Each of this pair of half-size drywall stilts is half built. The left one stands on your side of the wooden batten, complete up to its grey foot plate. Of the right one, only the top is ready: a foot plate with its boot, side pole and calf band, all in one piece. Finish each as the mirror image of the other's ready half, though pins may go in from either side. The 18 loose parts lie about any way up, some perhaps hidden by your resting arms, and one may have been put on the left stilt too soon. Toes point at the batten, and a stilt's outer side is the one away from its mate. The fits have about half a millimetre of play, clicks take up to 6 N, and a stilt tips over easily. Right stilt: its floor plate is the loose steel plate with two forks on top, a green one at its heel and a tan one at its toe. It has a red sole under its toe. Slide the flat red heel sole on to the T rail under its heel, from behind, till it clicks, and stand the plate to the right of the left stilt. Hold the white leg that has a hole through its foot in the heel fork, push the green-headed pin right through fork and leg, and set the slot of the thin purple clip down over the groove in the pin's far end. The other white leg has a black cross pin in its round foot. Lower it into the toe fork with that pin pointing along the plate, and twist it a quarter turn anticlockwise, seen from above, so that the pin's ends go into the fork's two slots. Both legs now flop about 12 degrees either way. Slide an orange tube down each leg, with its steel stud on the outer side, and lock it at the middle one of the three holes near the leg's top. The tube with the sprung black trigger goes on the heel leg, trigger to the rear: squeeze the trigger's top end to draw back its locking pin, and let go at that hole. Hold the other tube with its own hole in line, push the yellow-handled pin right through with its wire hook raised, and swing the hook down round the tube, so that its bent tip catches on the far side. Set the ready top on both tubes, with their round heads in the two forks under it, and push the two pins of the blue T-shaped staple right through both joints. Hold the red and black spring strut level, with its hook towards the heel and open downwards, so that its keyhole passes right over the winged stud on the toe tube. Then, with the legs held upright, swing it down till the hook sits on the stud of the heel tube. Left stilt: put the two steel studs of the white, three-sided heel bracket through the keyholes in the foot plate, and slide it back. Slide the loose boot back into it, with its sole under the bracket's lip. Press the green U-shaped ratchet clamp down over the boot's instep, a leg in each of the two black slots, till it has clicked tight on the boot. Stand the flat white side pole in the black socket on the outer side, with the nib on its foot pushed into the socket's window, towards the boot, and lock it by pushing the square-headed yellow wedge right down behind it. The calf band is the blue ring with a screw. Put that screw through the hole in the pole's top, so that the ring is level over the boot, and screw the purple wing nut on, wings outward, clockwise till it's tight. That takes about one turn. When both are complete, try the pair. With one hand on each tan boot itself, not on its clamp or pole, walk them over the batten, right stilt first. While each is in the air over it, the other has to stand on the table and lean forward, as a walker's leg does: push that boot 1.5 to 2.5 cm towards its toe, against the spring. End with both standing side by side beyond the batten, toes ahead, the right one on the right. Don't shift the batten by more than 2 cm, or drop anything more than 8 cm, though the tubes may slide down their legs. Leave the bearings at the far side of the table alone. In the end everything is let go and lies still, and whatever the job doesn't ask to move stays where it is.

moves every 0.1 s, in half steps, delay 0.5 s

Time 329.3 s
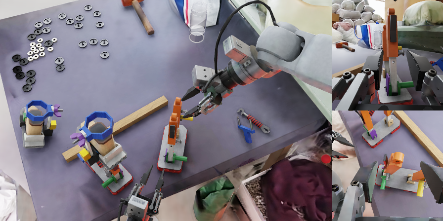C557 R511698378432573493496506600058e624619324 L495723348536484592593501464033e426695210

R497508497494508507500
R499514496494510507500
R499512496494510507500
R501514494494510507500
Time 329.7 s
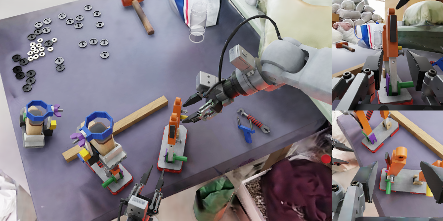C557 R510702377427569495506513599058e627622322 L495723348536484592593501464033e426695210

R499510496495508505500
R501504496
hold
hold
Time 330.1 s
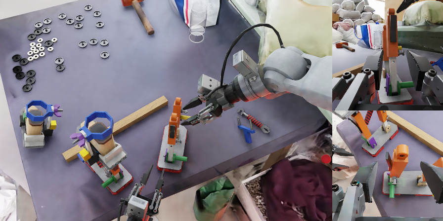C557 R510705376424565497512518598058e628623320 L495723348536484592593501464033e426695210

hold
hold
hold
hold
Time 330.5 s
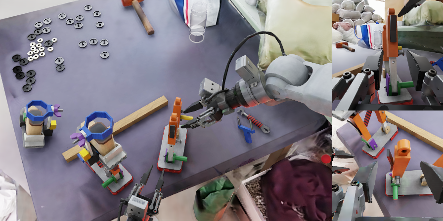C557 R510706375422563499515521597058e629625319 L495723348536484592593501464033e426695210

hold
R487510501498500501500
R477518502495498505500
R483514502
R489514503
R485514500
R484514498
R488512499
R490510499
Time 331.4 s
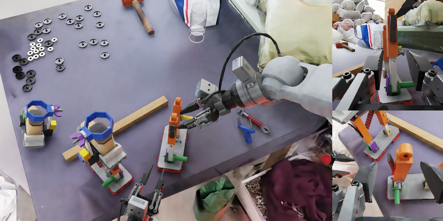C557 R507708375421561497514523596058e627626321 L495723348536484592593501464033e426695210

R488512499
R488510499
R494508500498500500481
R500504502498500500481
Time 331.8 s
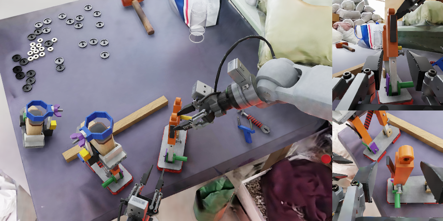C557 R505710375421561497514523596058e625627323 L495723348536484592593501464033e426695210

R501504504500500500476
R501504504500500500486
R500504502500500500476
R501506502500500498480
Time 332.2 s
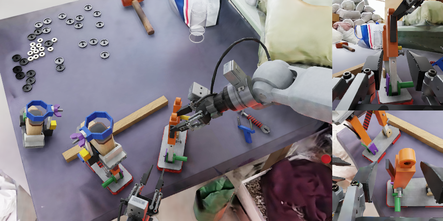C557 R503711375421561497514524596056e624627324 L495723348536484592593501464033e426695210

R500504500500500498486
R500502500500500500487
R500502500500500500487
R500502500500500500487
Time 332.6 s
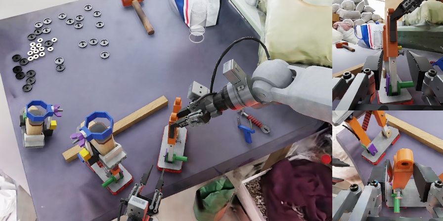C557 R503712376421561497514524596030e623628324 L495723348536484592593501464033e426695210

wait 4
R500508500
R500514498
R500514498
R501514496
R500512498
R500510498
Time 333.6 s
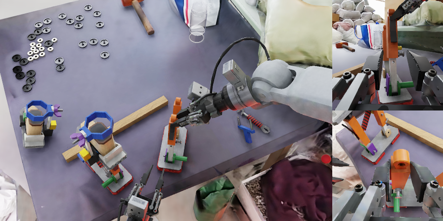C557 R503712376421561497515524596026e623628324 L495723348536484592593501464033e426695210

R500512498
R500514498
R500512498
R500512498
